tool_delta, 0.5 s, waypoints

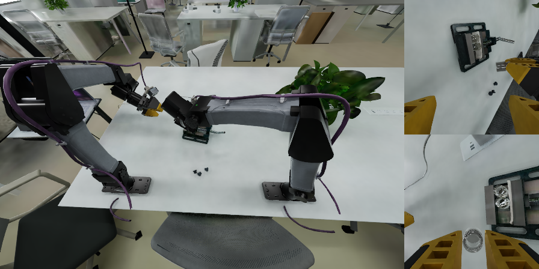R -92 416 358, -27 73 63, 82 52 -25, 19. L -224 402 405, 76 64 -9, 58 -74 -33, 73. Camera 554, -1 83 55, 100 2 0

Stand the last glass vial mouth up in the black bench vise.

R513521501473504473496 L495484491507490552507
